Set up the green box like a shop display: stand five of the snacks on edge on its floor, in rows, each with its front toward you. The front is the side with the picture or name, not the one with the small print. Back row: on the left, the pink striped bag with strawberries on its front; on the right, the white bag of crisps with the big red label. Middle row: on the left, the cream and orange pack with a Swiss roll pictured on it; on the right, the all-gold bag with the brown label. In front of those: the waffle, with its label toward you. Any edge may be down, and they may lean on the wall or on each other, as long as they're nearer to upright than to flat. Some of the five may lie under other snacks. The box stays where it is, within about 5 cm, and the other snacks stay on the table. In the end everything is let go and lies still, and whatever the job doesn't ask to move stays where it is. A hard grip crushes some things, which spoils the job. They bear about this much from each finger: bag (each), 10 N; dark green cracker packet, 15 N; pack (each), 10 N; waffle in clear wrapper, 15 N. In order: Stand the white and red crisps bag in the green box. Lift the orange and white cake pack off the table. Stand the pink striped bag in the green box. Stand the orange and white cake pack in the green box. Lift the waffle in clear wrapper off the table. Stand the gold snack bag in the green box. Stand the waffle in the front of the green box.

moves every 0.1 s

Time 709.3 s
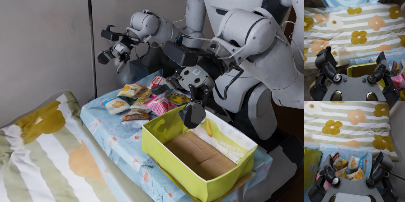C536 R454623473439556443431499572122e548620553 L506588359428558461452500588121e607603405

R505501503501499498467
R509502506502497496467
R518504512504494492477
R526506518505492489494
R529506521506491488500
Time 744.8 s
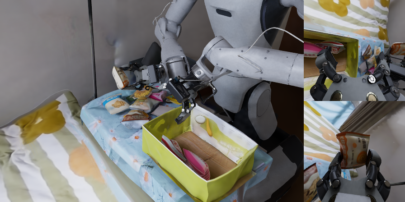C536 R468624457409490459482420558075e520612560 L508629415430570485440455566120e616575379

L477487517506499502500
L471482522507499503500
L482488513504499502500e480494501
L482488514505502502500
L478488519507504502500
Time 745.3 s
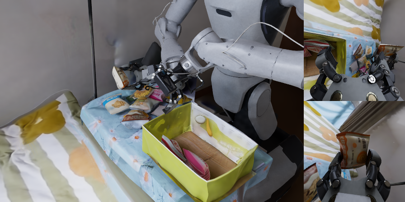C536 R468624457409490459482420558075e520612560 L499624423429569491441447562120e607574380

L473485524508504503500
L483489515505502502500
L483490515505503501500e482486500
L479488520507504502500e478482500
L474484523506505503500
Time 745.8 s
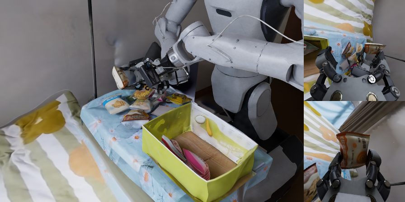C536 R468624457409490459482420558075e520612560 L487618434426567506448437558120e597570381

L484491515504503501500
L485492513504502501500
L484491514505503502500
L484490515505503502500e485488503
L487492511504502501500e487487502
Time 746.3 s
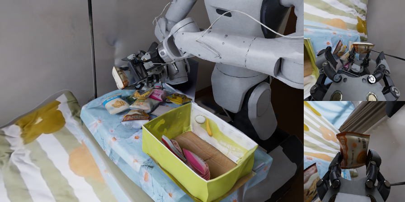C536 R468624457409490459482420558075e520612560 L480614442425564516452431555120e590568383

L489493508502501501500
L492495507502501501500
L494496506
L494496504502501501500
L494495505e494491500
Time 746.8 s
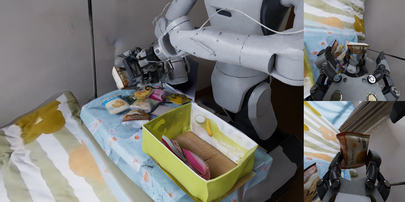C536 R468624457409490459482420558075e520612560 L476613445425563519454429553120e587566385

L494496504502501501500e494490500
L494495505
L496498503
L498498502
hold
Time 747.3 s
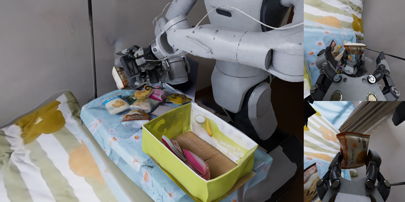C536 R468624457409490459482420558075e520612560 L475612447424562521455428553120e585564385

L500498499
L500499499
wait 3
L495504501501501500495
L490509504501501500495
L487513505500501500495
L488513507500501500495
L490512505500501500495
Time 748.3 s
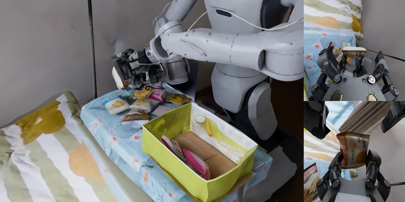C536 R468624457409490459482420558075e520612560 L469615449424561522456427553113e581565388

L492510504500501499495
L495508503500500499495
L495506503500500500495
L495507503500500500495
L495507503500501500495
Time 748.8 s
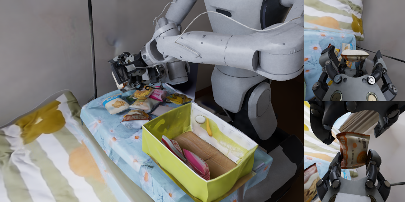C536 R468624457409490459482420558075e520612560 L466618449424561522456427553105e579566390

L496507504500501500495
L496506503
L498504503
L500503502
L500502501
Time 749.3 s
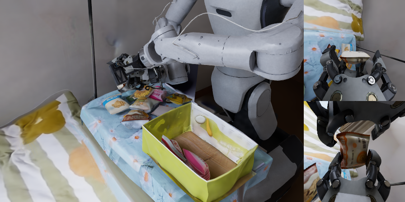C536 R468624457409490459482420558075e520612560 L465620450424561523457427553102e577567391

L500502501
hold
L500501502
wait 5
L500500500500500500495
L500500500500500500495
L500500500500500500495
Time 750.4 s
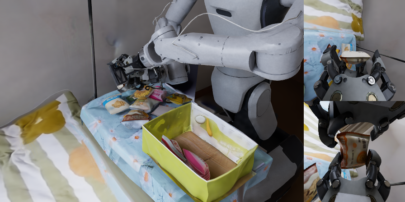C536 R468624457409490459482420558075e520612560 L465620450425562523457427553097e577567391

L500500500500500500495
L500500500500500500495
L500500500500500500495
L500500500500500500495
L500500500500500500495
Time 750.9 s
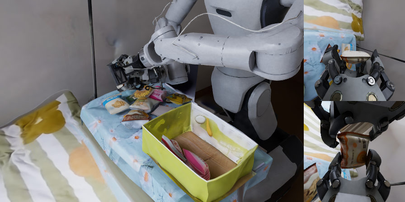C536 R468624457409490459482420558075e520612560 L465620450425562523457427553090e577567391

L500500500500500500495
L500500500500500500495
L500500500500500500495
L500500500500500500495
L500500500500500500495
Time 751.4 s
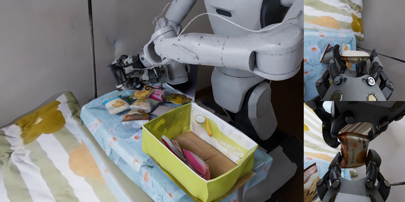C536 R468624457409490459482420558075e520612560 L465620450425562523457427553085e577567391

L500500500500500500495
L500500500500500500495
L500500500500500500495
L500500500500500500508
hold
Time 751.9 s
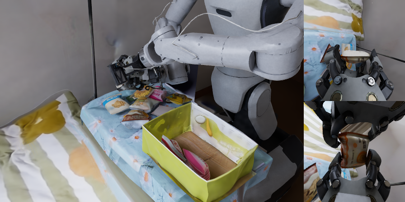C536 R468624457409490459482420558075e520612560 L465620450425562523457427553084e577567391

hold
hold
R501500500500500500525 L500500499
R502500500500500500525
R508501503500500500517 L499500496
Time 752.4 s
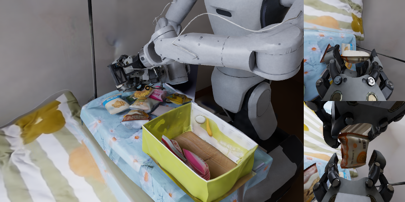C536 R469624458409490459483420558097e520612561 L465620451425562523457427553084e578567391

R514502506e518506507 L498500494
R522506512501497498500e521503518 L504500486497501500500
R526509518502495496500 L511500480496502500500
R518511519504491495500 L521500477495502501500
R509511516505488494500 L527501477494502501500
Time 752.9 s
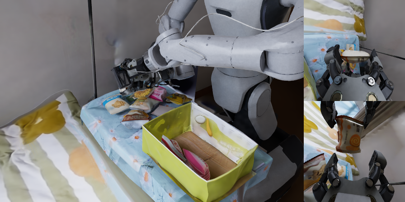C536 R478627463412495452475420555098e525611569 L469621444425562522458430557084e582565387

R503507513504490496500e493482529 L524501482495502500500
R502505512504490497500e494481528 L524500482495502500500
R501509514505489494500 L528501480494502501500e528499485
R500507513505490495500 L525502481495501500500e527501487
R500506513505489496500 L526502482496502500500
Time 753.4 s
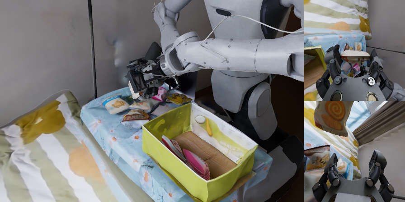C536 R479631468423507436458420542098e518600582 L482622434425564518460435565084e594563380

R501507513505487495500e490470524 L528500481495503501500
R500506513504489497500e494474521 L526502480495501500500
R500507514504490496500 L525501482495502500500
R501509514505488494500 L528501481494503501500
R499506513505490496500 L525501481495501500500
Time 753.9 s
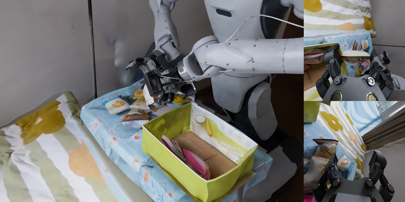C536 R481635474441519421442423525098e513584593 L496623424425565515464442573084e608558375

R499506513505490497500 L526502482496501500500
R501507512505488495500 L528500480495502501500e533496495
R498506513505490496500 L526502480495502500500e531497497
R497505513505490497500 L525502482495502500500
R499507513505488495500 L527501481495502500500
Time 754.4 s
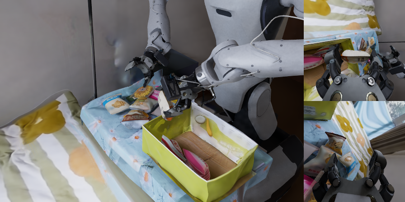C536 R482639479461530413431428506098e509571597 L509624415425565512468448579084e622555373

R497506513504490496500 L525502482496501500500
R496506513504490497500 L525504482494500500500
R498508514505488495500 L529507482492500499500
R496506512505491496500 L524507485494500499500
R495506513505491497500 L523511486493498499500
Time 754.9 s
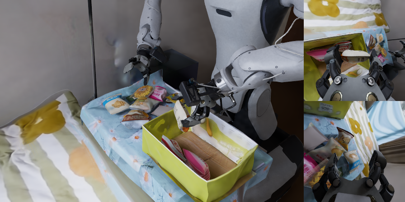C536 R483643485482539410426434486099e507562598 L521627406426567505468458585084e634552374

R498508514506489495500 L525516486491497498500
R494507514506492497500 L523516490493497497500
R494507514507492497500 L522517491492497497500
R497510517509491496500 L524519488489496498500e511508504
R494508515508493498500 L523519491492496498500e510508504
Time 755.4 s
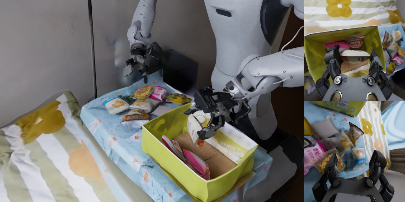C536 R484648492500551414424444467099e506559598 L531634400428569490462473589084e639553375

R494508515508492497500 L523519492493496497500
R496510517509491496500 L524520489490496497500
R493507514508493497500 L522518491492497497500
R495509515509492496500 L518522492494497496500
R496511518510490495500 L515526488494497495500
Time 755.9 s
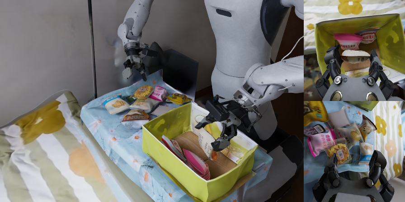C536 R483654502519565426428459444099e505560597 L542645394434571475455489589084e641556376

R495507511506494498500 L510520493496499495500
R494506509506494498500 L502518494499500495500
R498508513508492496500 L497519494501500495500
R494507512507493497500 L497519493501500495500
R495506510506494497500 L497514495500500497500
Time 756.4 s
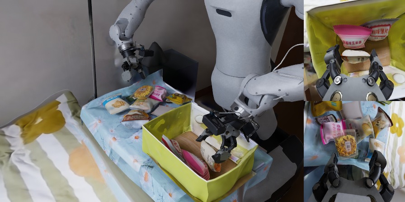C536 R482658510533572439434472430099e504565595 L543655391440576474454494589084e636559375

R496506508505495498500 L496510496500500498500
R497505506504496498500 L497508497
R499504505504496498500 L498506498501500499500
R498504505504497498500 L498506498
R498502503 L498504498
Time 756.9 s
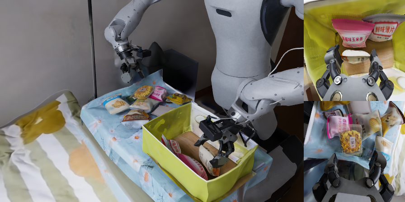C536 R482660513540575448438480424099e503569593 L542659390442577475454494589084e633561375

R499503503502498499500 L498503499
R500504505503497499500 L498503499
R499503504503497499500 L498503499
R499501502 L499501499
hold
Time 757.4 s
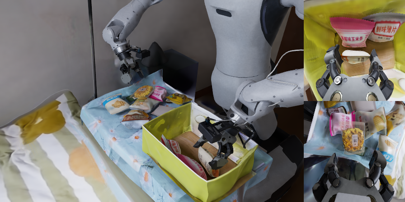C536 R481661515543577452441483421099e502571591 L542660390442577475454494589084e632561375

hold
hold
R504509495501499499500 L498499498
R509517490503498499500 L496497497
R513520486503497499500 L495497497
R511517487502497499500 L494498497
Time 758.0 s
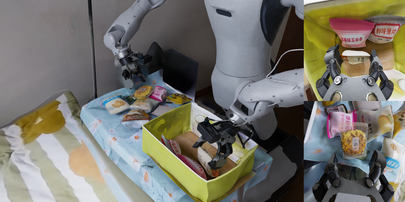C536 R485668512545578456443487419099e502576588 L541660389442577475454494589084e632561375

R508514490502498499500 L495499498
R506511492e494504491 L496499498
R505509493501499500500e494500493 L496498498
R504507496 L497499498
R503506496 L497499499
